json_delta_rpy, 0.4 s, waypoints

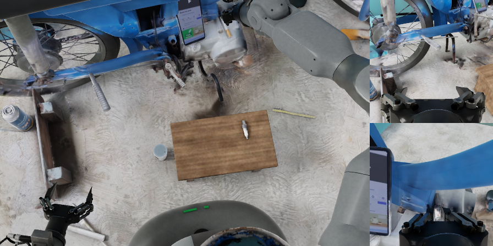R 767 -162 388, 54 22 -82, 36 -93 -1, 16. L 294 340 381, 79 -20 -59, -26 -96 -3, 97. Camera 116 55 1483, 27 -4 -96, -14 -99 0

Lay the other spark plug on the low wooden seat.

{"right": {"position": {"x": 1.1, "y": -1.1, "z": -4.8}, "rotation": {"roll": -0.8, "pitch": 0.0, "yaw": 0.6}, "grip": 0.00}}
